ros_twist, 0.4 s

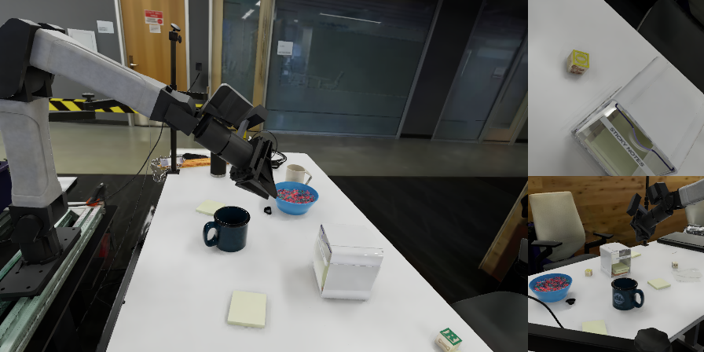R 473 -24 236, 82 11 -56, 45 -74 51, 25. Camera 344 -512 505, 21 89 -41, 98 -18 10

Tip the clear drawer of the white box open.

twist: {linear: {x: 0.100, y: -0.015, z: -0.044}, angular: {x: -0.33, y: -0.10, z: 0.33}}
gripper: {position: 0.025}
